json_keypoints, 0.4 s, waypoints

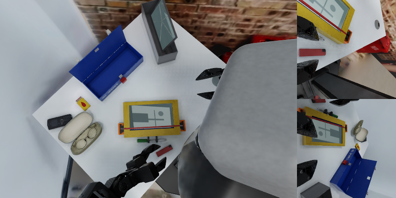R 169 -155 193, 57 60 -55, 73 -69 1, 51. L 94 115 69, -22 -69 -69, -94 33 -4, 42. Camera 183 100 854, 13 -14 -98, -72 -69 0
{"right": {"points": [100.2, -227.5, 260.0, 143.2, -130.8, 193.2, 194.9, -179.5, 193.7]}, "left": {"points": [120.2, 198.2, 151.9, 64.8, 125.5, 68.1, 123.7, 104.9, 70.3]}}

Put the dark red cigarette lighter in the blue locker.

{"right": {"points": [100.1, -227.4, 260.0, 143.0, -130.5, 193.2, 195.1, -179.8, 193.7]}, "left": {"points": [115.0, 194.0, 97.2, 55.9, 121.4, 15.5, 117.0, 100.7, 15.2]}}
